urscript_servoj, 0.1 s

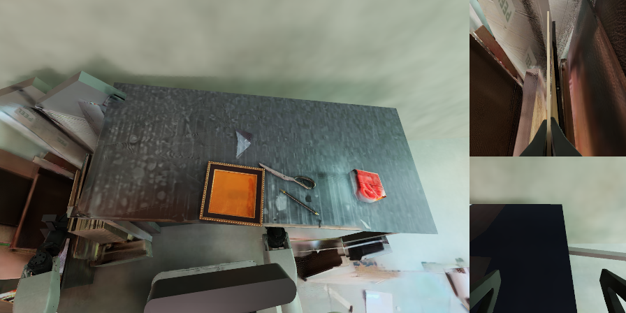R joints 31 -2 -3 126 -3 -27 0, 443 -249 -235, 93 -2 -38, -2 -100 1, 89. L joints -33 34 19 -98 30 10 15, 444 540 -317, 90 -5 -44, -8 -100 -6, 3. Camera 178 22 726, 41 -16 -90, -12 -98 12
servoj([0.5462, -0.0427, -0.0543, 2.1915, -0.0569, -0.4658, -0.0006]) # right
rq_move(3) # right
servoj([-0.5800, 0.5946, 0.3352, -1.7157, 0.5277, 0.1662, 0.2564]) # left
rq_move(247) # left

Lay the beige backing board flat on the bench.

servoj([-0.5847, 0.5942, 0.3449, -1.7208, 0.5434, 0.1703, 0.2643]) # left
rq_move(255) # left
